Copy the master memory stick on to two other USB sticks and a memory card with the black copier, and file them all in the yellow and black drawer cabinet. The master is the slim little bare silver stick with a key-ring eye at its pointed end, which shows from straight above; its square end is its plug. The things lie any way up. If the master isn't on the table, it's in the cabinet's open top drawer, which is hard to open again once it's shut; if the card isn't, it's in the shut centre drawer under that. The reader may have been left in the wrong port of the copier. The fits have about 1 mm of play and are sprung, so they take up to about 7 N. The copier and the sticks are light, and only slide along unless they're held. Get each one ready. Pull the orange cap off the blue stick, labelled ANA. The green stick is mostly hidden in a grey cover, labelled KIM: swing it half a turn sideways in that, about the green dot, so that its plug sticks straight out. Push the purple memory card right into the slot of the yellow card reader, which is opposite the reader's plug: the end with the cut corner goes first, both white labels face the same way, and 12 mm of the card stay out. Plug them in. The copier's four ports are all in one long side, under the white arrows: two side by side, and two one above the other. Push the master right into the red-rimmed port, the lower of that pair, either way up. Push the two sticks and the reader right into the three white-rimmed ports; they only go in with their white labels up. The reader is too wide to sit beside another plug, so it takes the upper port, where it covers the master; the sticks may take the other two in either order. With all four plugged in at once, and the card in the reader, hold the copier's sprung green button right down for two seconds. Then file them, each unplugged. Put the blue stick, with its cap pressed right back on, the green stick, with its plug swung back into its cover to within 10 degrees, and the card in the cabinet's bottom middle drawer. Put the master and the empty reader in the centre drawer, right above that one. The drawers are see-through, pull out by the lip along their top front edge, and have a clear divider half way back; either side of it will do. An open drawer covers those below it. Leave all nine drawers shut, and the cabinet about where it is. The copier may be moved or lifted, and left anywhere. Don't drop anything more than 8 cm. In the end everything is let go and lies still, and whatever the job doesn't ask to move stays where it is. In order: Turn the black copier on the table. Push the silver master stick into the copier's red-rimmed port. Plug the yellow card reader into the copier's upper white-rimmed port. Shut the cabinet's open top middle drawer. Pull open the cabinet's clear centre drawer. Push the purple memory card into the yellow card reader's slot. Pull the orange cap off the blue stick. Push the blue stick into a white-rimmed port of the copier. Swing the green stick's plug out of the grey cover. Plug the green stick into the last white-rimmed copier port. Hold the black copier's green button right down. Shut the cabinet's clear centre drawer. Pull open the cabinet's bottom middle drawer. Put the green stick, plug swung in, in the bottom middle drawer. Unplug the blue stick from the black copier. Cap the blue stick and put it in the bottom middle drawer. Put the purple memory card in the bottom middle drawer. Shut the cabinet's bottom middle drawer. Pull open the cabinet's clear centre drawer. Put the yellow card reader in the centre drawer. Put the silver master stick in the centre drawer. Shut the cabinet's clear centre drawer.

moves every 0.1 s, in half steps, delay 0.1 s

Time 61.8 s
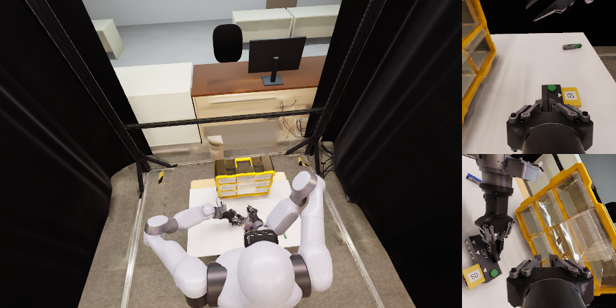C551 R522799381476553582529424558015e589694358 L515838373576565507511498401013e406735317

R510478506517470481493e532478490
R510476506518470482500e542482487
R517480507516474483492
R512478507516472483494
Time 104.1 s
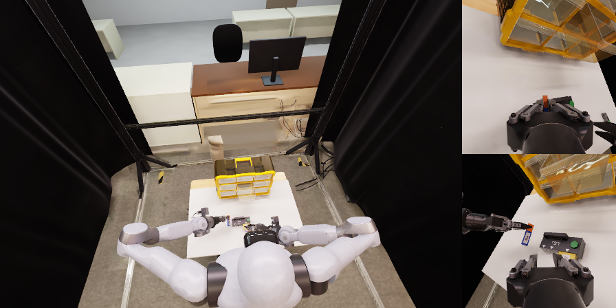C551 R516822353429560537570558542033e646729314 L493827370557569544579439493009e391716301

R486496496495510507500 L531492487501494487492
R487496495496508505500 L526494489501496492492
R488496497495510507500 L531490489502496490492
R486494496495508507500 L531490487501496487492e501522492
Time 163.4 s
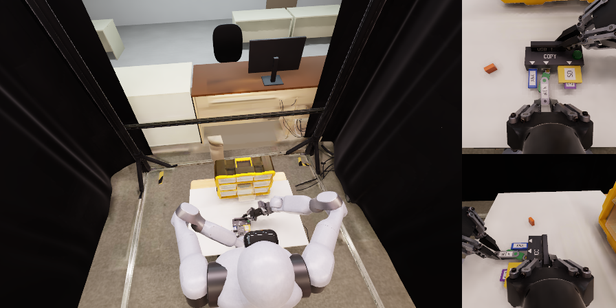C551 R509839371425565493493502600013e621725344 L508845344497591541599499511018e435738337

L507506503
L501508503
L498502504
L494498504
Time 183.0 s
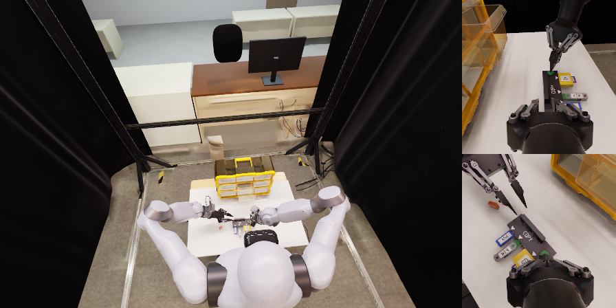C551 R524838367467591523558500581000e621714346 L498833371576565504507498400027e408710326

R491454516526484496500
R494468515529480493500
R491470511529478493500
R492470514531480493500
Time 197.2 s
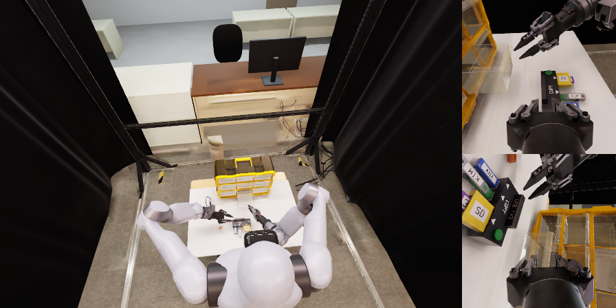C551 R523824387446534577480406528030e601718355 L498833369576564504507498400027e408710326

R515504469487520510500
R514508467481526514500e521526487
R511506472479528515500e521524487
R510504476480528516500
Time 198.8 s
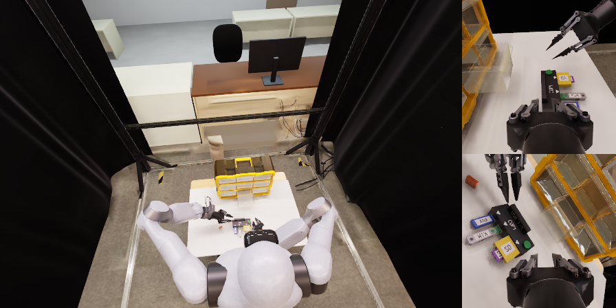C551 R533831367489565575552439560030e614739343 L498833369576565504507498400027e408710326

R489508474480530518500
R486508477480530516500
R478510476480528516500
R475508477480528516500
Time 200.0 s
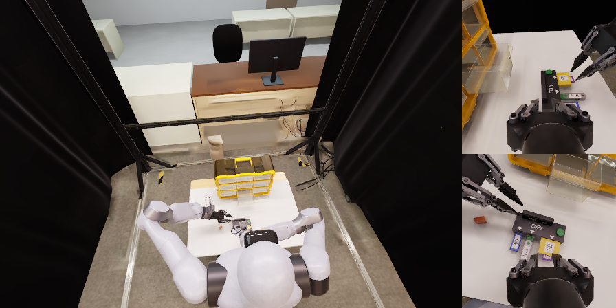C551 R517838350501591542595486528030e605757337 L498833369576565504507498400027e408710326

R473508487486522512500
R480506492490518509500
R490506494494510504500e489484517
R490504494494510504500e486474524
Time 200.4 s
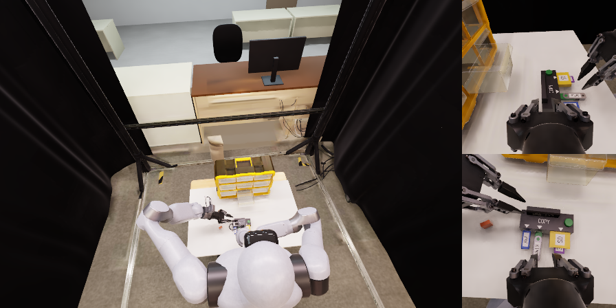C551 R512839346499594533599496515030e601757339 L498833369576565504507498400027e408710326

R492502499494510504500
R491504496494510504500
R489504495494510504500e489482517
R489506491493510506500e486474522
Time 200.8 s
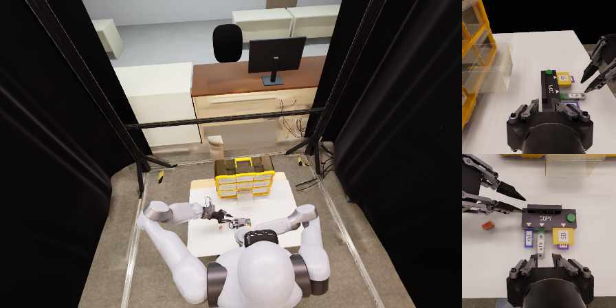C551 R509840343498596527600500508030e599754342 L498833369576565504507498400027e408710326

R491502501496508505500
hold
hold
hold
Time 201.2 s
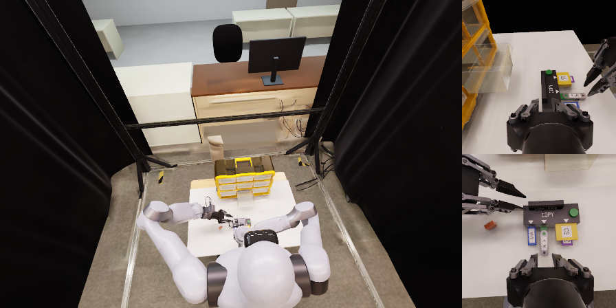C551 R508840343497597526600502504030e598752344 L498833369576565504507498400027e408710326

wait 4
R499512502 L511508500
R500520504 L519514501
R502524505e488488512 L522514500
R502520505e484480517 L517510505
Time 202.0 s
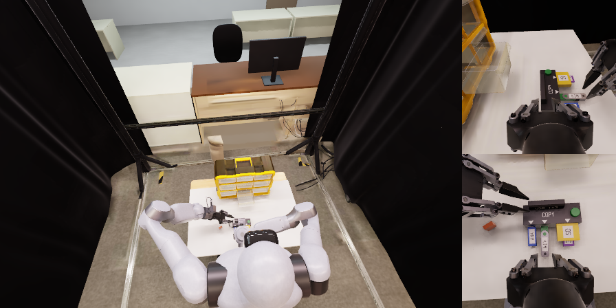C551 R508844343496597525600503504030e597752344 L501835369576565504506498400027e409711327

R503510508 L511506505
R504508506501500498495 L511506505500498500492
R502510505501500498495 L511508505500498500492
R500512504e488484514 L514508502500498500494
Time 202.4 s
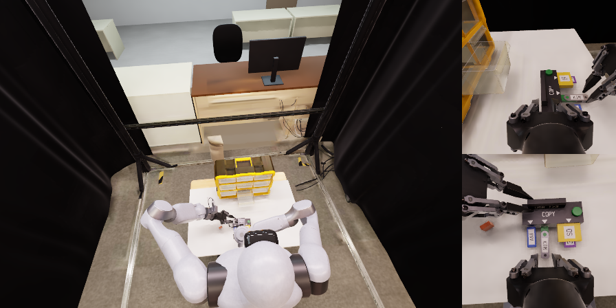C551 R508845344497597525600502504028e596750346 L502837369576565504507498400023e411713328

R501514503e488480514 L514508504
R504506506 L510504502
R505504504501500498482 L506500502501500498487
R501500503500500500482 L502498505501500498487
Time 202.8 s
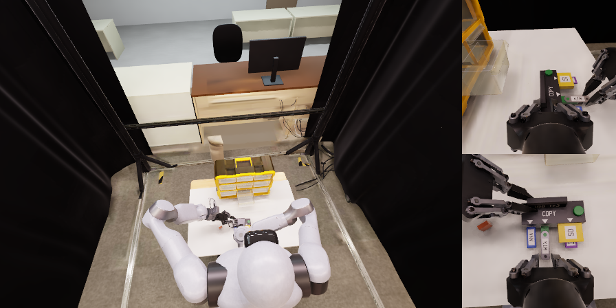C551 R508847345497597525600502504023e594748347 L504839369576565504507498400018e412714329

R501500503500500500489 L503498503500500500491
R503500503500500500491 L502498501500500500494
R503500503500500500491 L504498502500500500494
R504500502500500500491 L502498501500500500494
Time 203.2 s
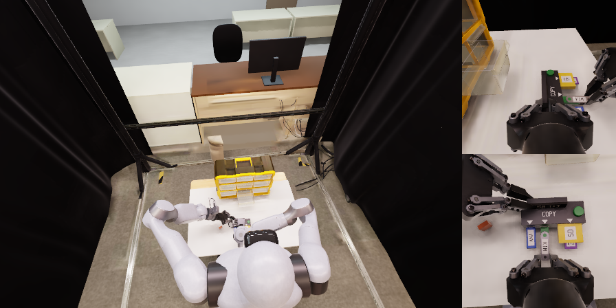C551 R508847345497597525600502504018e594748347 L504839370576565504507498400013e412714329

R502500501
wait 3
R502500490
R502500479
R503500471
R502500464e487496505 L498502504
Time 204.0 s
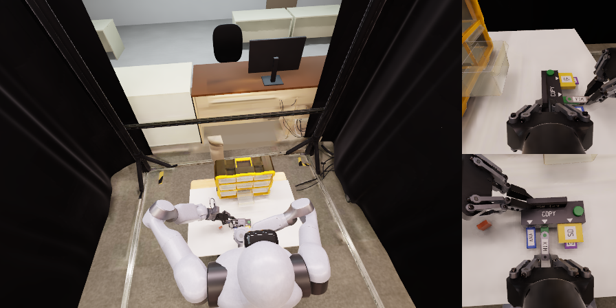C551 R508847344497597526600502503018e594748347 L505838369576565504507498400013e412714329

R500480463e486484514 L498502506
R500458470 L498502506
R494466484
R493486491
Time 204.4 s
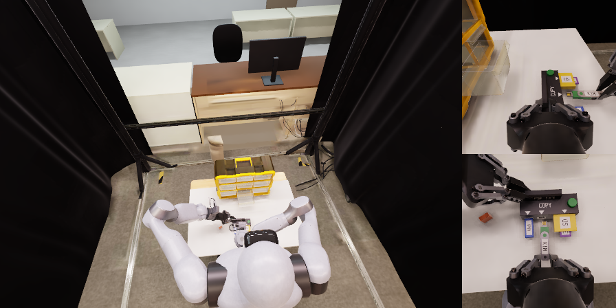C551 R509843338498597525600501503018e593746349 L504838370576565504507498400013e412714329

R495498496
R495498496
R497498497
R497498497
R497498497
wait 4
R505496504502484501490 L498498499500500500514
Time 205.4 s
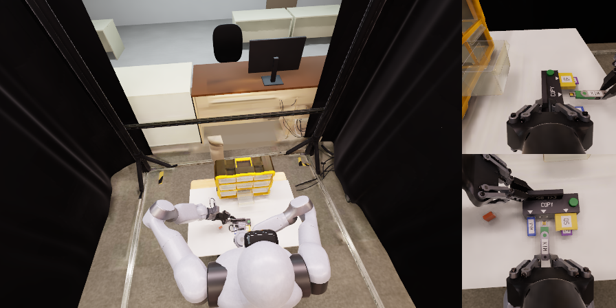C551 R509842337497597525600502504018e593745349 L504839370576565504507498400013e412714329

R510492508502468501490 L498498499500500500514
R519492512504462500490 L498498499500500500512
R517492511504462502490
R518492508504464502490 L476480494
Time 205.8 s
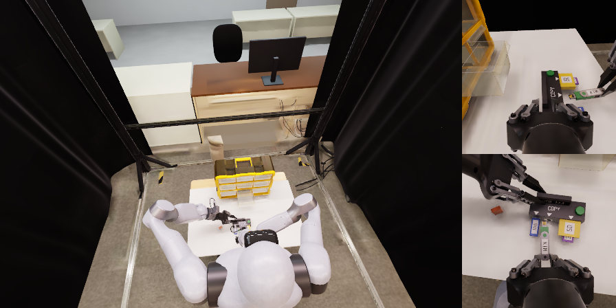C551 R510840339489596525596503529018e599739350 L504838370576565504507498400026e411713328

R517490511504466502490 L456460491
R513494505502478501490 L461468495
R512496507503480499490 L498476469503508508494
R511496505502474501490 L520478441504514512494
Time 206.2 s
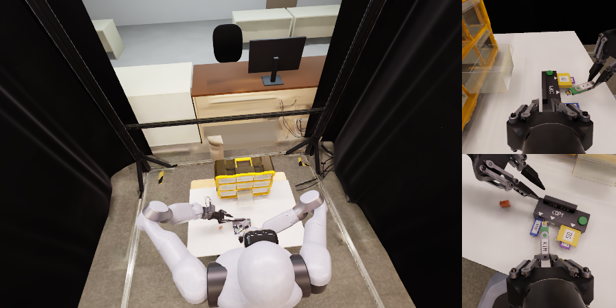C551 R512839340484596524589503545018e604732351 L498833368575566504507499400025e407709325

R514496508502478501490 L526474444503512508495e488472488
R516496509502478501490 L524480443504512510487e488478486
R512494507502474501490 L528480438505514513488
R514494508503476499490 L537476437504516510492
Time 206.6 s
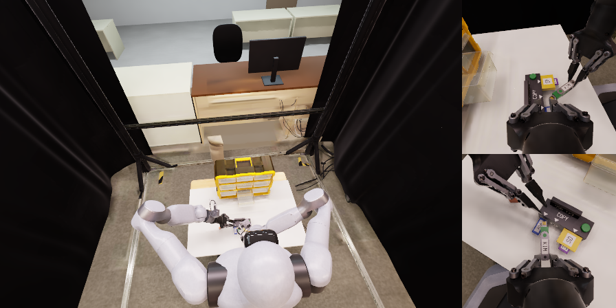C551 R514838341479595522580504560018e608727351 L503829357569572500498502400014e406703323

R512494507504476500490 L531482437504516510490
R512496507502478501490e525482491 L527484440504514510492
R515498506502482501490e526486489 L525484445504512510500e501486498
R510498506502486501490 L518488458503510508500e499494497
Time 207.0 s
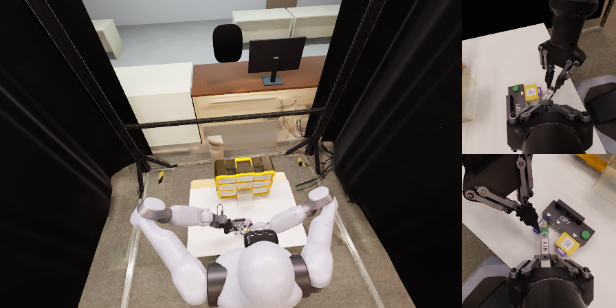C551 R516836342475595519568503573018e612722350 L508825346563577496488505401000e407698324

R513496505502476501490 L513490479
R516492509502466501490 L503498497
R521492513504464500490
R520492515504466500490
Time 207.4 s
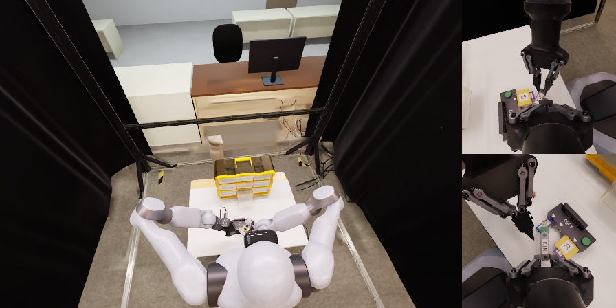C551 R517834343469594514549503587018e616716348 L510824342562579495484506401000e407697324

R517498511503482499490
R515498515503484499490
R513498510502474501490e491450507
R517498516503478499490e485446509
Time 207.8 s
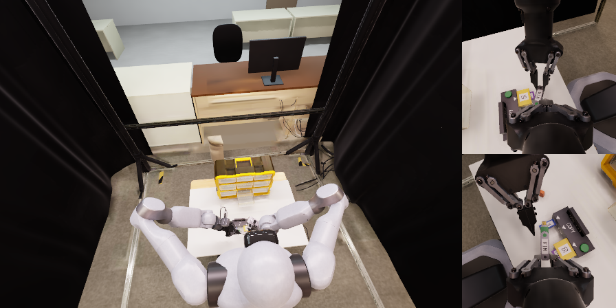C551 R519833343466594510536503593018e617710348 L510824342561579495484506401000e407697324

R520498515505478498490
R517496511504474500490
R515496511502478501490
R510500513502490501490e490474504
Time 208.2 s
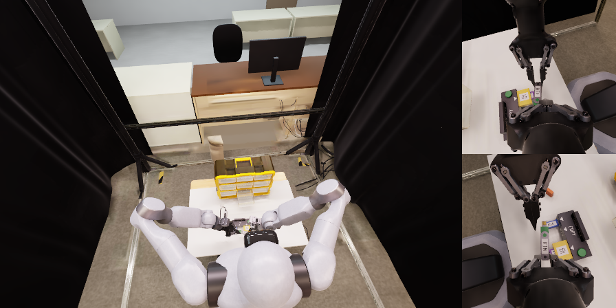C551 R521832345464593505516501599018e616702349 L510824342561579495484506401000e407697324

R507502509e490484504
R507504503
R506502502
R503502503
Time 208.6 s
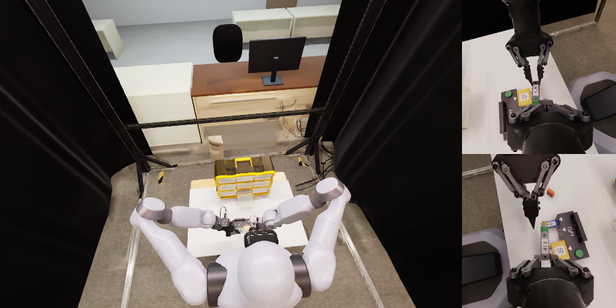C551 R522832345464593505515501599018e615699349 L510824342561579495484506401000e407697324

R503502503
R503502503
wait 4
L496522505
L493546512501500503500
L492538520
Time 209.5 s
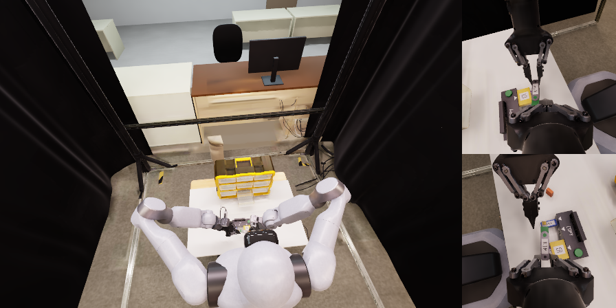C551 R522832346464593505516501599018e615699349 L510827343561579495484506401000e408698325

L495514528
L501500535497498501500
L503500534496498500500
L513500531487498501500e517512516
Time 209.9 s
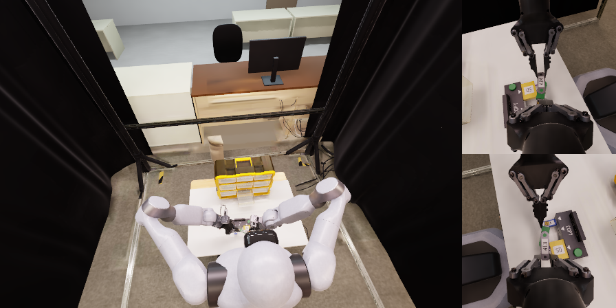C551 R522832346464593505516500599018e615699349 L510830349560580494485504401000e411701329

L520500530477496503500
L529498525475496503500
L532500517477496503500
L532504502477496503500
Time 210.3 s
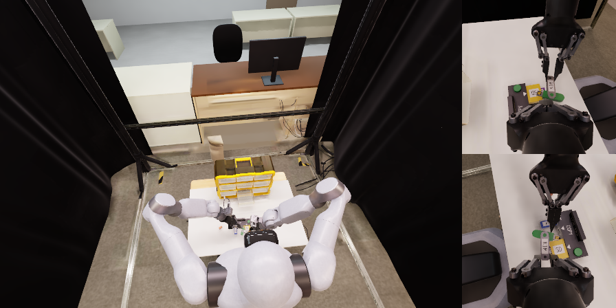C551 R523833346464593505516501599018e615699349 L513830352559579483487488402000e416703333

L531502493477496503500
L521498485481498503500
L513496484487500501500
L504496484492500499500e494510498
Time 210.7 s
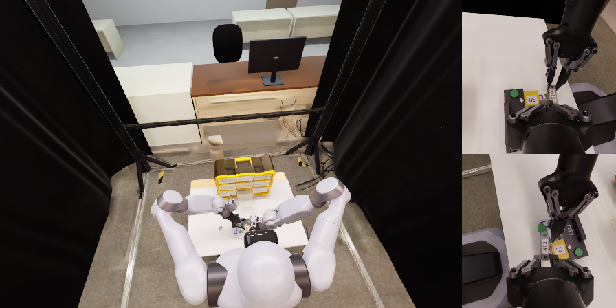C551 R522832346464593505516501599018e615699349 L519830350557577472490473404000e422706337

L502500486e490508494
L500500489
L499498491
L501498503
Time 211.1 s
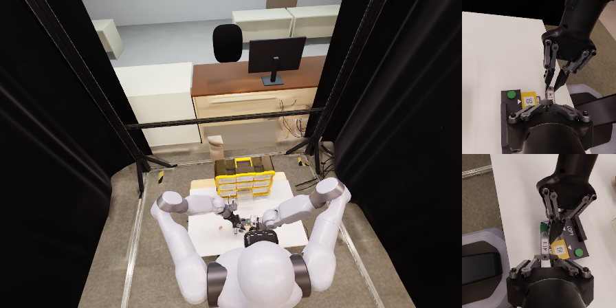C551 R522832346464593505516501599018e615699349 L519830350558577472490472404000e422707337

L504498512
L504500512
L506480516
L508462516
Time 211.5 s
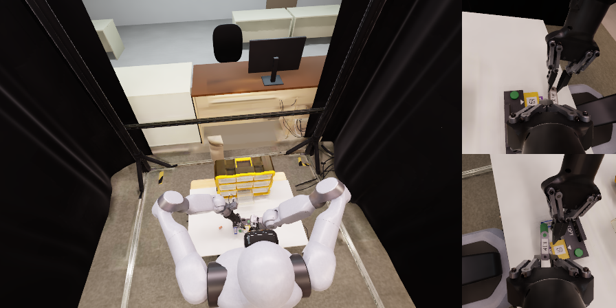C551 R522832346464593505516501599018e615699349 L519830351557577471490471405000e423707337

L508468516
L505488504
L500500496
L500500496
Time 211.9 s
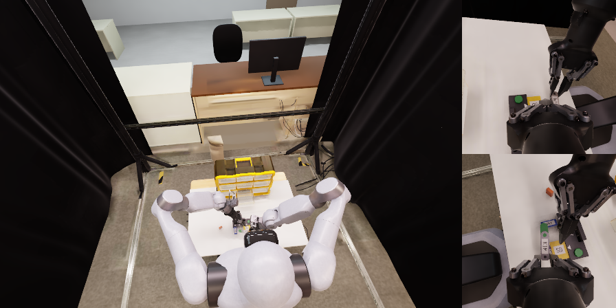C551 R522832346464593505516501599018e615699349 L520826354558577471490472405000e423704337

L500500496
L500500496
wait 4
R504490528500496494490 L482478508
R506480554498494488490 L464456518
